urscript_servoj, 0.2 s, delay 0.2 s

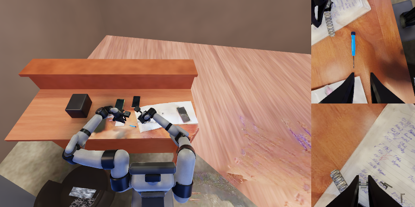R joints -40 6 -44 -90 42 71 4, 509 101 19, 33 39 -86, 78 -63 1, 12. L joints -45 71 -38 -108 12 4 -83, 435 226 100, -11 -41 -91, -97 25 0, 21. Camera -121 0 1042, 62 -2 -79, -2 -100 2
servoj([-0.7013, 0.1089, -0.7710, -1.5772, 0.7259, 1.2476, 0.0685]) # right
rq_move(220) # right
servoj([-0.7907, 1.2352, -0.6548, -1.8854, 0.2089, 0.0738, -1.4476]) # left
rq_move(195) # left

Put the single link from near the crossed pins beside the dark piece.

servoj([-0.7140, 0.1004, -0.7355, -1.6084, 0.7647, 1.3101, 0.0937]) # right
rq_move(235) # right
rq_move(193) # left
